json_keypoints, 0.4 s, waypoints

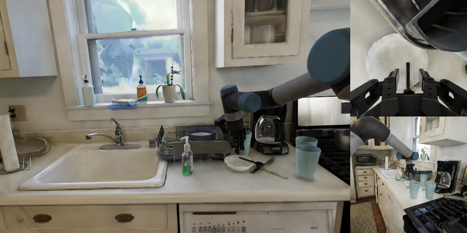R 737 -55 90, -4 -23 -97, 29 -93 20, 34. Camera 50 672 464, 85 -48 -21, -50 -87 -4
{"arm": {"points": [741.9, -28.0, 207.0, 729.1, -29.7, 84.7, 745.0, -80.4, 95.8]}}

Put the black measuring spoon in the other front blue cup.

{"arm": {"points": [738.8, -35.4, 166.5, 726.1, -36.9, 44.1, 742.6, -87.6, 55.1]}}
